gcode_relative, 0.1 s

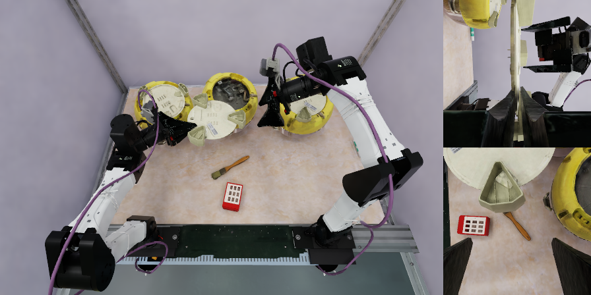R 317 -79 325, 5 86 -51, 98 -13 -12, 87. L 285 133 305, 58 -81 -5, 5 -3 100, 4. Camera -109 19 852, 50 3 -87, 1 -100 -4

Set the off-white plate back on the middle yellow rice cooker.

T1 G91 G1 X-0.1 Y1.0 Z-1.9 A0.1 B-0.3 C0.5 S87.7
T2 G91 G1 X0.0 Y0.0 Z0.0 A0.0 B0.0 C0.0 S0.0
